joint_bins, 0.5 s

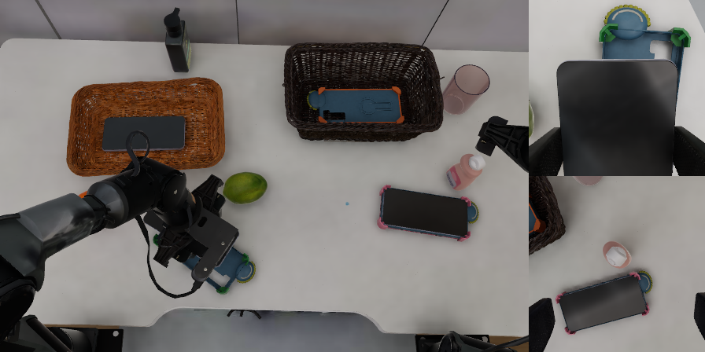R joints -16 77 -62 0 59 10, 297 -384 233, 31 -6 -95, -39 -92 -7, 99. L joints -37 98 -47 -15 42 95, 201 104 86, -6 -17 -98, -86 51 -4, 75. Camera 3 1 907, 35 0 -94, 2 -100 1

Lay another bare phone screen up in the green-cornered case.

128 128 128 128 128 128 255 122 133 142 120 108 141 86
